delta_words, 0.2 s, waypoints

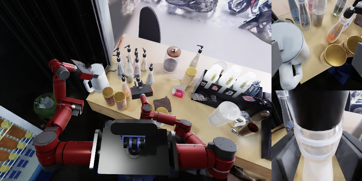R 19 1028 674, -18 33 93, 98 0 19, 39. L -292 877 662, 51 77 39, 65 -5 -76, 78. Camera 1232, 0 86 51, 100 0 0

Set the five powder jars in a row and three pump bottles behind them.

R right 0 tipaway 0 open 15 L right 0 tipaway 0
